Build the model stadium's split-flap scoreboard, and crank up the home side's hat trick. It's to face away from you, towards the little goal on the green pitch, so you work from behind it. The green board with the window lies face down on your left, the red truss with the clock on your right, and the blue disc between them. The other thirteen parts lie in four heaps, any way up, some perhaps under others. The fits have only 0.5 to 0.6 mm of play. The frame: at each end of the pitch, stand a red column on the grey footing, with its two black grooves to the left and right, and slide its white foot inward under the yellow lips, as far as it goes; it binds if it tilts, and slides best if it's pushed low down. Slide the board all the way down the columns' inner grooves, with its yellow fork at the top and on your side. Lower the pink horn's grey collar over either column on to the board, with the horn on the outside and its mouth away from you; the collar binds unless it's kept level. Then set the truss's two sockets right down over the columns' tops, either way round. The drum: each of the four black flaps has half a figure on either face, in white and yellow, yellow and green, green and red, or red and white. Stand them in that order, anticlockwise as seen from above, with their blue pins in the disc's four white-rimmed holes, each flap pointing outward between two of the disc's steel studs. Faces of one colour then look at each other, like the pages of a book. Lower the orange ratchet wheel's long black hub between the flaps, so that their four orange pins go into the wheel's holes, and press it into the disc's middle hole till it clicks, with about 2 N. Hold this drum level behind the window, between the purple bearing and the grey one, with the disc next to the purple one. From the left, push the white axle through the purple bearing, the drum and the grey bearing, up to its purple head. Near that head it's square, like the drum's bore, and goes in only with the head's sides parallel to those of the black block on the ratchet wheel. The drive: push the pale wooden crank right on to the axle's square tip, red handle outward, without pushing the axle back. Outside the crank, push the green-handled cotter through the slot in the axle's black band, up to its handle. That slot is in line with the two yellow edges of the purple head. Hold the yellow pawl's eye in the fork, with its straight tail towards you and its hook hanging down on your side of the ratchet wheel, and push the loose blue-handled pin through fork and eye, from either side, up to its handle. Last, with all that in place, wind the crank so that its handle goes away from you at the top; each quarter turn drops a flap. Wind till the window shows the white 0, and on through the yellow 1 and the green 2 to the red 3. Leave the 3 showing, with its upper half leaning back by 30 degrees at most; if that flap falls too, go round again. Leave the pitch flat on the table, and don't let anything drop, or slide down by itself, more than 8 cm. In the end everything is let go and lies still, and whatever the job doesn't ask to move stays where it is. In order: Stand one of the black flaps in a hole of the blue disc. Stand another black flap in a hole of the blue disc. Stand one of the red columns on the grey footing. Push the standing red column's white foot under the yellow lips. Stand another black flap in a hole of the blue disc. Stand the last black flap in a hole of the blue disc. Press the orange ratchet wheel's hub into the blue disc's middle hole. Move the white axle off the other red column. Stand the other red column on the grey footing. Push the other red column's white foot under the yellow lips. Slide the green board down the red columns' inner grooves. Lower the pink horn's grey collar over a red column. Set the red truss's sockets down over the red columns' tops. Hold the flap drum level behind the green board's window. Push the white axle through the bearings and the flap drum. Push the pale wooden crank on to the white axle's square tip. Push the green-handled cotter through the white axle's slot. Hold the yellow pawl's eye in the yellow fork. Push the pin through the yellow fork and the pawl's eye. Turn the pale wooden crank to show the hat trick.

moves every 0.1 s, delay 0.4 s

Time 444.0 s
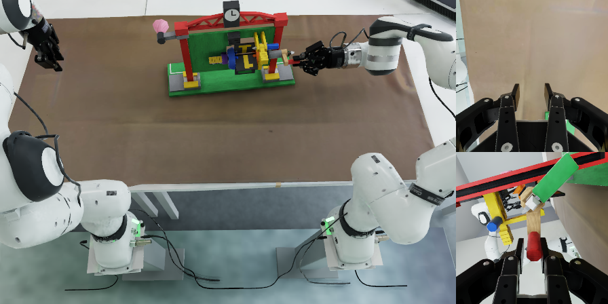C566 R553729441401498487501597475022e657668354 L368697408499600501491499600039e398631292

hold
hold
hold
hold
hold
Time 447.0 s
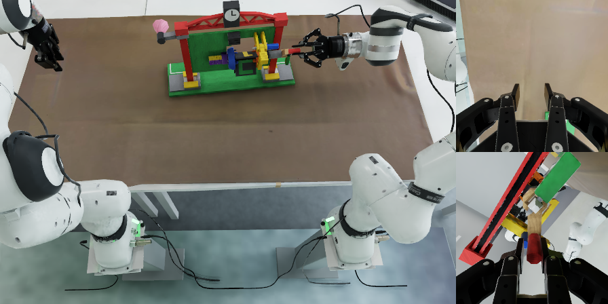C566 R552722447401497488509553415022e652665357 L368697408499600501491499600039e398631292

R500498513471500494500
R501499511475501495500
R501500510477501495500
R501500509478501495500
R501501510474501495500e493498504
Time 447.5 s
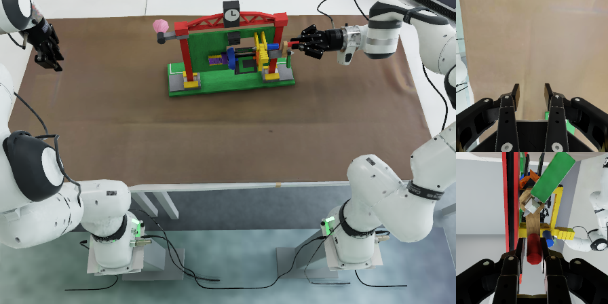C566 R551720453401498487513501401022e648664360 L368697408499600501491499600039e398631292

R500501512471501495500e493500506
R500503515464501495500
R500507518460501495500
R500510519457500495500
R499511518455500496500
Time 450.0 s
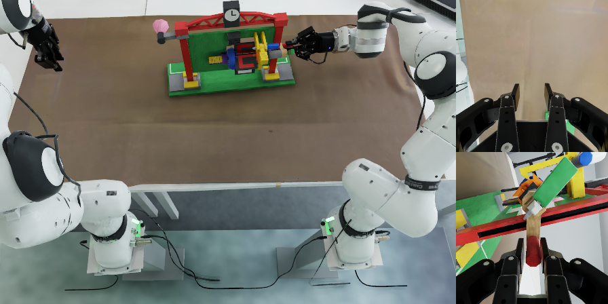C566 R550737464401500486496403524022e640674373 L368697408499600501491499600039e398631292

R502494501509501500500
R502494500506501500500
R502494500505501500500
R502495500503501500500
R502496500
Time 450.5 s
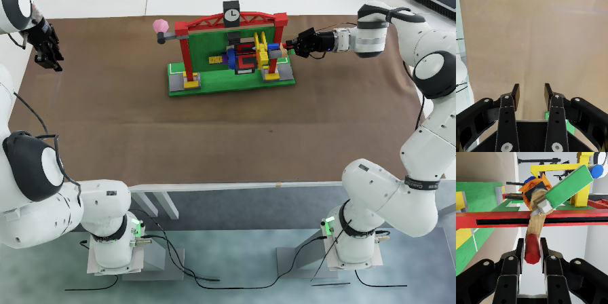C566 R550737465401500486500400502022e639674374 L368697408499600501491499600039e398631292

R502497499
R501499499
hold
R499501498
R499501498
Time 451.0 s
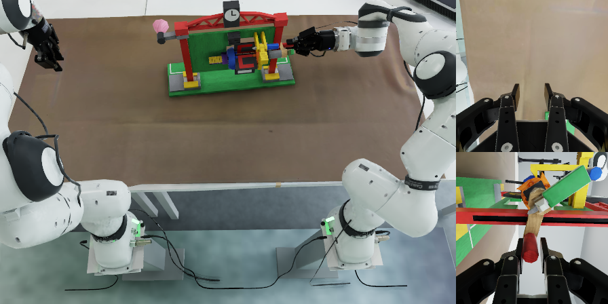C566 R550735465401500487500400498022e640673374 L368697408499600501491499600039e398631292

R499502498
R499501498
hold
hold
hold
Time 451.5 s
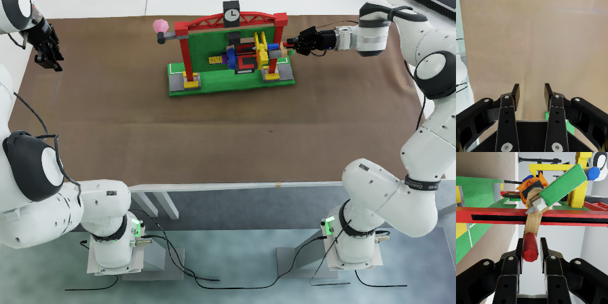C566 R550735465401500487500400498022e640673373 L368697408499600501491499600039e398631292

hold
R500500501514500501500
R500499501528500503500
R500498501539500504500
R500498500543500504500
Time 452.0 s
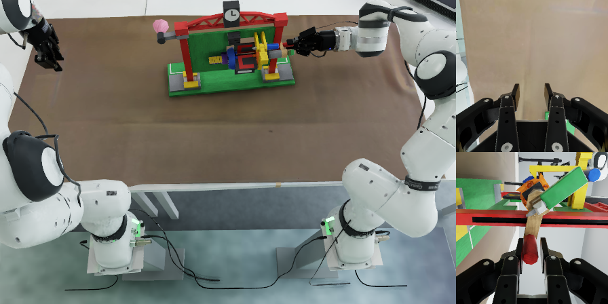C566 R550735464401500487500400498022e640672373 L368697408499600501491499600039e398631292

R501500500545499504500
R501502499545499504500e517515498
R501504499546498503500e519519499
R501505499546498504500
R502505499547497505500
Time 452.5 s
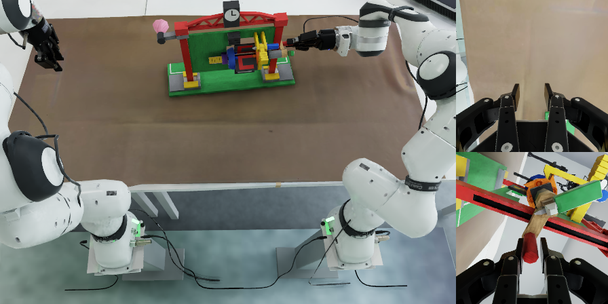C566 R550733465401500489504408460022e641672372 L368697408499600501491499600039e398631292

R502506500547497505500
R502506500547497505500
R501506501547498505500
R501506501546498505500
R502506501546498505500e521530500
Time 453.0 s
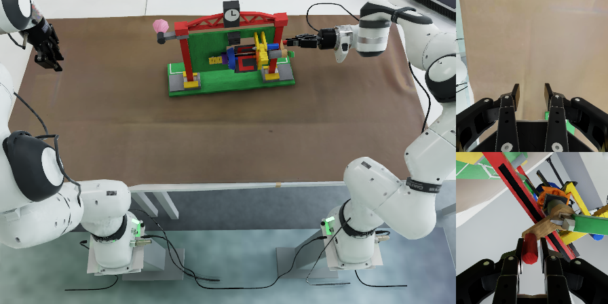C566 R550733465401502490508447416022e645674370 L368697408499600501491499600039e398631292

R502506500547498505500e522532500
R502505501547498506500
R503505501547498507500
R503505502547498506500
R502506502547498506500
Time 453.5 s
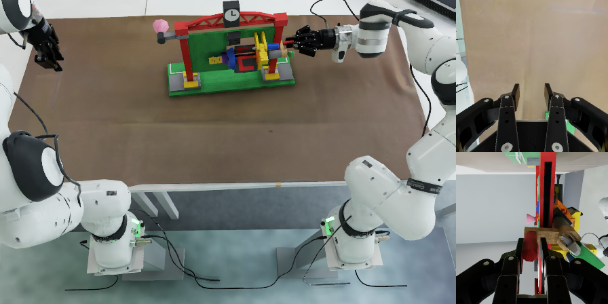C566 R549733465401502490510504401022e649677370 L368697408499600501491499600039e398631292

R502505503547499506500
R502505502547499506500
R502506502546499506500
R502506502545499506500
R502506502544499506500
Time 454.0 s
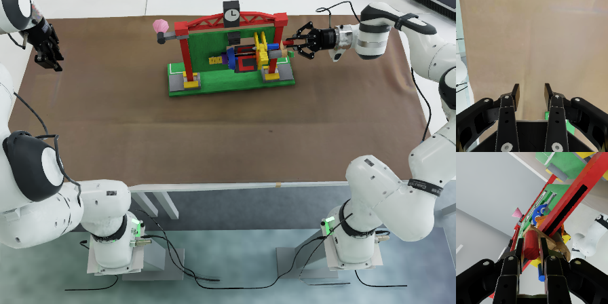C566 R550732465401501489509561421022e654683369 L368697408499600501491499600039e398631292

R502510501526499505500e514536499
R503514500508499503500e510530500
R503519498485500501500
R503522497470500499500
R502524494460499497500
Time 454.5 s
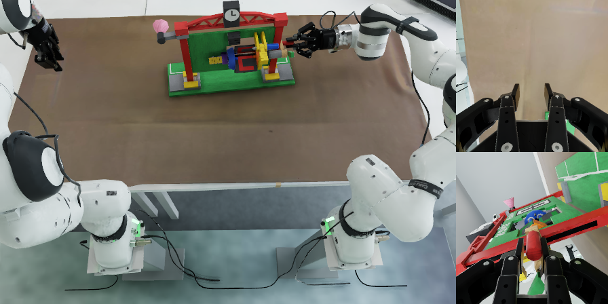C566 R549732464401501488505594467022e657689368 L368697408499600501491499600039e398631292

R502523492455499496500
R502521489452499496500
R502519486451499496500
R502516483451498495500
R502514481451497494500
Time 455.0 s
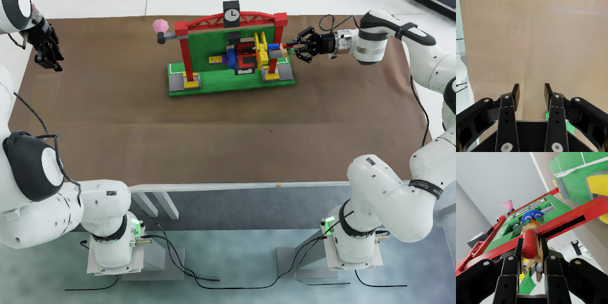C566 R550737463401499489505585447022e659692368 L368697408499600501491499600039e398631292

R502511480452497494500
R502509479453497494500e494479496
R502506481459497494500e495481496
R502504482464497495500
R504502484469498497500
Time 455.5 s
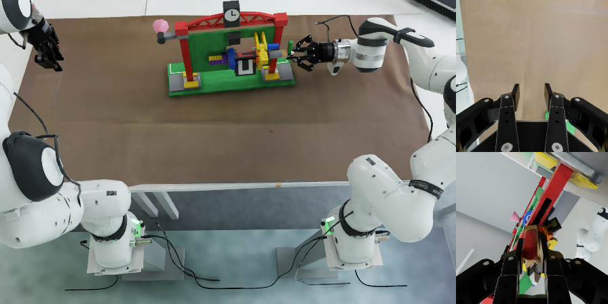C566 R551742458400498491508540409022e658689367 L368697408499600501491499600039e398631292

R505501485472498498500
R505500487478498499500
R505499490482498499500
R504499493488498499500
R504499495492498500500
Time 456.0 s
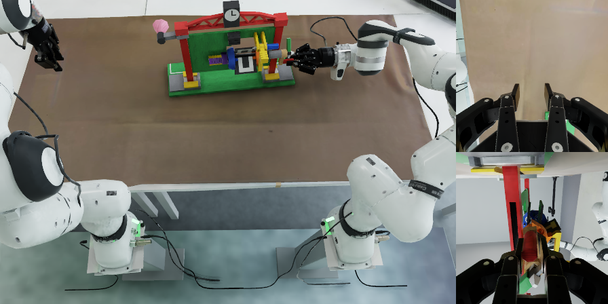C566 R551744453401500490510494401022e657683365 L368697408499600501491499600039e398631292

R503499496495498500500
R503499497496498501500
R503499497496498501500
R504499497496498501500
R503500499497499501500
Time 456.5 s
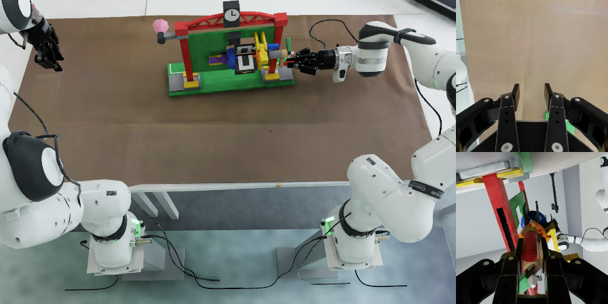C566 R551744451401501490510479403022e657680364 L368697408499600501491499600039e398631292

R503500501
R502499502
R501499502
R500499503
R500499503
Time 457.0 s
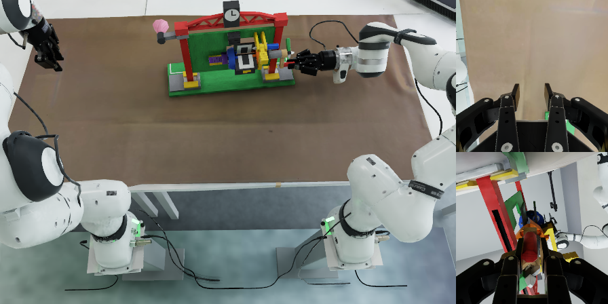C566 R552744450401500489511475404022e657680364 L368697408499600501491499600039e398631292

R500500502
hold
hold
hold
hold
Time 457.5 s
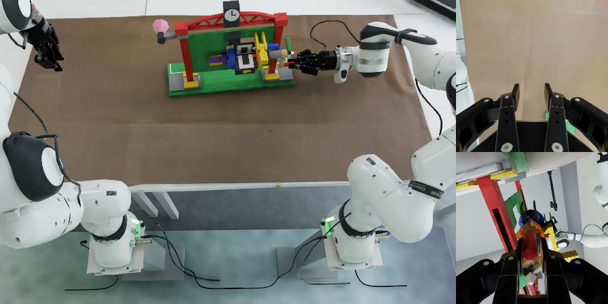C566 R552744450401500489511475404022e657679364 L368697408499600501491499600039e398631292

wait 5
R500500501500500500517
R500500501500500500517
R500500500500500500516
R500500500500500500505
hold
hold
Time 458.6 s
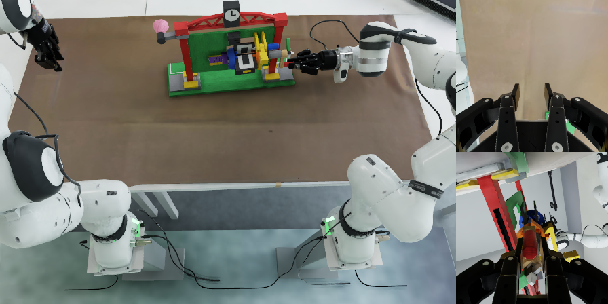C566 R552744450401500488511475404029e656680364 L368697408499600501491499600039e398631292

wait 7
R502500500
R505500501
R513500501
R520500502
R530500502
R535499501
R533500499
R529501497
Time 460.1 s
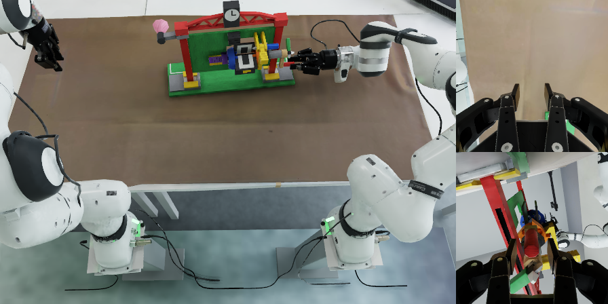C566 R553744451401500489511475404040e657680364 L368697408499600501491499600039e398631292

R524502496501497498500
R519502496501497498500
R516502497501497498500
R514502496501498498500
R511503496
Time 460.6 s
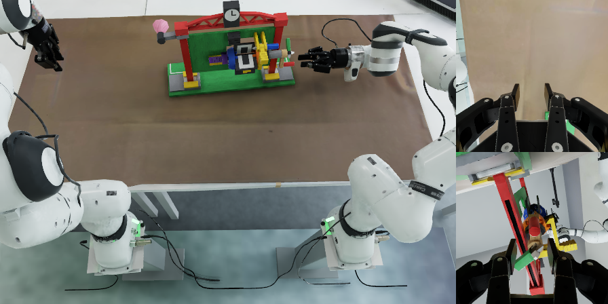C566 R564744453400498491510475404040e658680362 L368697408499600501491499600039e398631292

R511503495
R512503495501497499500
R513502495500497499500
R512502495
R509502496
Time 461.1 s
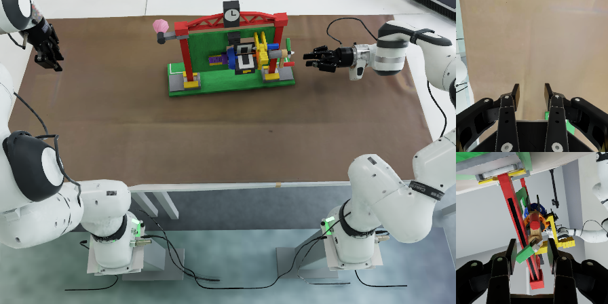C566 R568744454400499491509475404040e659680362 L368697408499600501491499600039e398631292

R506503495
R505503495
R504503495
R504503495
R504502496
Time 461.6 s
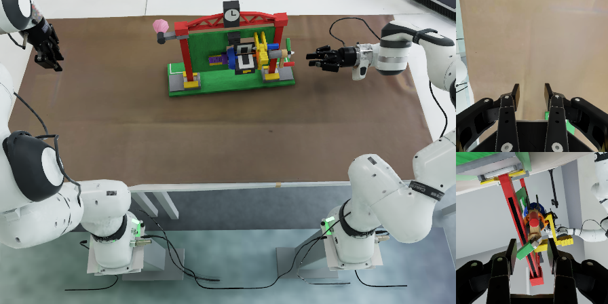C566 R571743454401499490510475404040e660680362 L368697408499600501491499600039e398631292

R503500498
hold
hold
R498498501
R498499501
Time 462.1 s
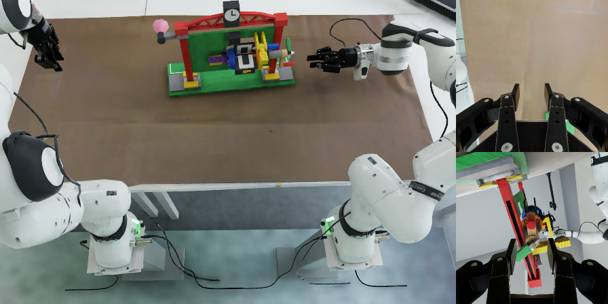C566 R572745453401501488511475404040e660681361 L368697408499600501491499600039e398631292

hold
hold
hold
hold
hold
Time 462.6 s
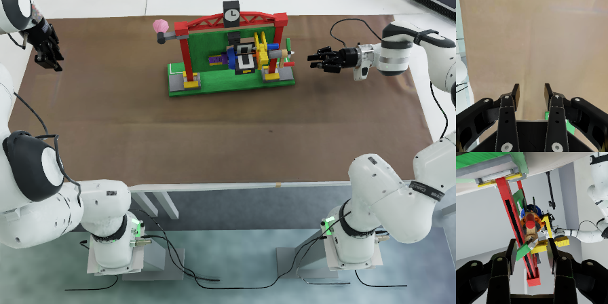C566 R572744453401500488512475404040e661682361 L368697408499600501491499600039e398631292

hold
hold
hold
hold
hold
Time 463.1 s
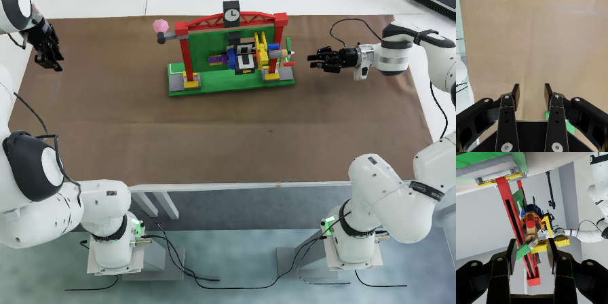C566 R572744453401499488512475404040e661682361 L368697408499600501491499600039e398631292

hold
hold
hold
hold
hold
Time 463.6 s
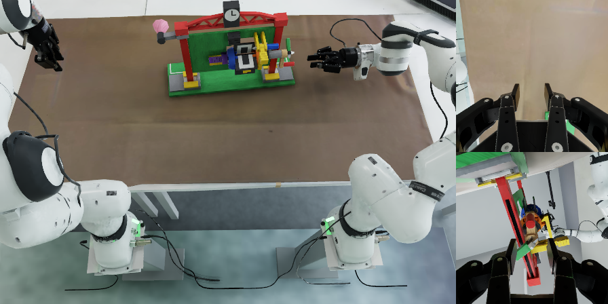C566 R572744453401499488512475404040e661682361 L368697408499600501491499600039e398631292

done
